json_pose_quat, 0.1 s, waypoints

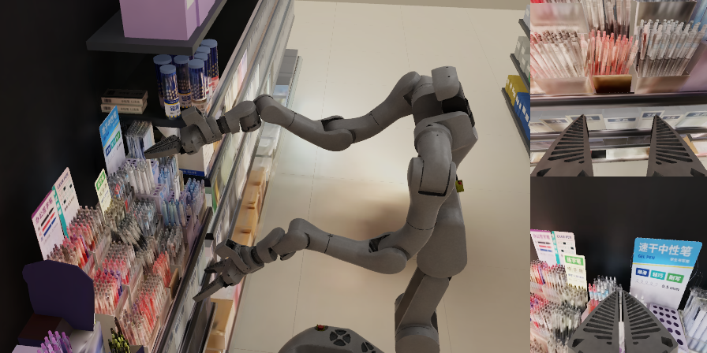R 719 60 402, 89 35 -31, 37 -93 3, 5. L 524 224 24, 76 -1 -65, -2 -100 -1, 119. Base. Camera 89 1535 1385, 14 -81 -56, -99 -17 0
{"right": {"position": [0.719, 0.060, 0.402], "rotation": [0.100, -0.792, -0.163, -0.579], "gripper": 0.005}, "left": {"position": [0.524, 0.224, 0.024], "rotation": [0.001, 0.909, -0.010, 0.417], "gripper": 0.119}, "base": [0.000, 0.000, 0.000]}

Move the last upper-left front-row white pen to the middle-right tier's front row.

{"right": {"position": [0.712, 0.047, 0.426], "rotation": [0.110, -0.782, -0.155, -0.594], "gripper": 0.000}, "left": {"position": [0.525, 0.224, 0.024]}, "base": [-0.001, -0.001, 0.000]}
